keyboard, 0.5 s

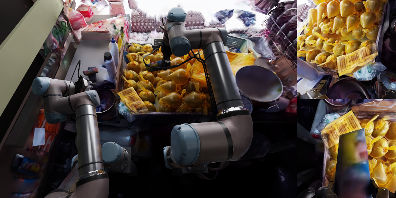R 77 634 625, -9 99 8, 0 -9 100, 63. L -327 713 491, 41 80 44, 30 34 -89, 87. Camera 1177, -2 85 52, 100 3 0

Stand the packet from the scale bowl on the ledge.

R> a99 w11 i5 q7 l3 x40 L> d66 r68 w76 e7 l12
